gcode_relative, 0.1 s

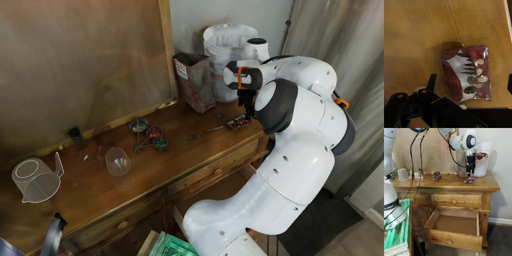R 654 137 75, 0 -1 -100, -80 -60 1, 87. Camera -198 -13 860, 62 30 -73, 42 -91 -1

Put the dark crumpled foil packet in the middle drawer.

G91 G1 X0.3 Y0.2 Z-7.5 A0.0 B0.0 C0.2 S87.8
